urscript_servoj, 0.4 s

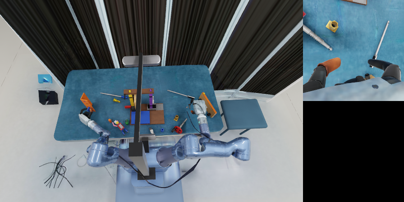R joints -6 -64 29 -120 -77 62 -34, 349 -342 202, 37 28 -88, 92 1 39, 49, tips 1 96 119, -9 136 137, -13 79 74, -29 85 66, -47 88 59. L joints -16 -125 -62 -40 67 63 -31, 442 474 68, 97 -26 0, 26 97 0, 15, tips -3 104 109, 14 121 132, 23 76 91, 36 82 76, 55 87 71. Camera -157 -29 1265, 47 -2 -88, -5 -100 -1
servoj([-0.1094, -1.1112, 0.5068, -2.0924, -1.3448, 1.0768, -0.5890]) # right
rq_move(133) # right
set_thumb([0.001, 0.096, 0.119]) # right
set_index([-0.009, 0.136, 0.137]) # right
set_middle([-0.013, 0.079, 0.074]) # right
set_ring([-0.029, 0.085, 0.066]) # right
set_little([-0.047, 0.088, 0.059]) # right
servoj([-0.2777, -2.1887, -1.0799, -0.7040, 1.1704, 1.1072, -0.5351]) # left
rq_move(219) # left
set_thumb([-0.003, 0.104, 0.109]) # left
set_index([0.014, 0.121, 0.132]) # left
set_middle([0.023, 0.076, 0.091]) # left
set_ring([0.036, 0.082, 0.076]) # left
set_little([0.055, 0.087, 0.071]) # left

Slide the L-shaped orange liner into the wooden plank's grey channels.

rq_move(115) # right
servoj([-0.2120, -2.1032, -0.9975, -0.9329, 1.0489, 1.1740, -0.4055]) # left
rq_move(255) # left
